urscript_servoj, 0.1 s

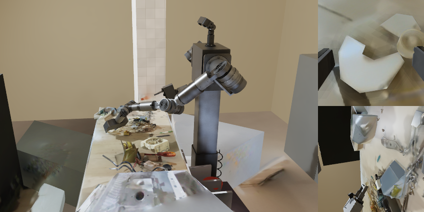R joints 48 -96 -65 -118 80 25 15, 295 -423 127, 93 -1 -37, -37 0 -93, 80. L joints -133 -113 145 -29 -43 29 25, 661 -95 18, 36 -62 -70, -86 -51 0, 63. Camera 515 1837 896, -10 -93 -34, -99 10 0
servoj([0.8305, -1.6732, -1.1333, -2.0605, 1.3925, 0.4425, 0.2652]) # right
rq_move(0) # right
servoj([-2.3288, -1.9676, 2.5237, -0.4988, -0.7550, 0.5143, 0.4445]) # left
rq_move(55) # left

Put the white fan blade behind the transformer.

servoj([0.8295, -1.6687, -1.1375, -2.0529, 1.4050, 0.4352, 0.2523]) # right
servoj([-2.3239, -1.9686, 2.5228, -0.4943, -0.7555, 0.4999, 0.4556]) # left
rq_move(60) # left
